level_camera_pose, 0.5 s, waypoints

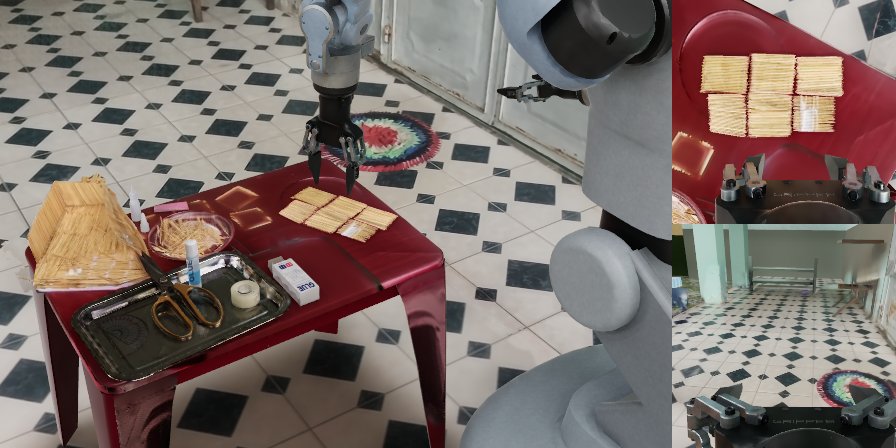R 358 669 1543, -60 29 75, 78 -2 63, 103. L -6 690 1178, -3 100 2, 85 3 -53, 62. Camera 793, 0 55 84, 100 0 0
R590667636440529575578498563103 L498673544497600502585503447062

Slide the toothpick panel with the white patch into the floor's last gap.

L488658543500600500585500448063
